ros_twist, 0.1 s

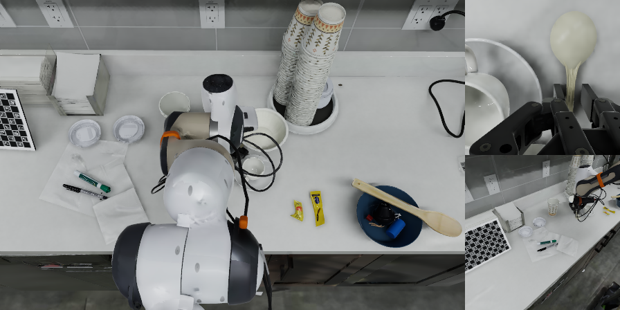R 655 -73 14, -6 -8 -99, 60 80 -10, 24. Camera 122 -73 1075, 46 -1 -89, 0 -100 1

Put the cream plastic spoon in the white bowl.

twist: {linear: {x: 0.014, y: -0.003, z: 0.010}, angular: {x: -0.01, y: -0.07, z: -0.01}}
gripper: {position: 0.000}
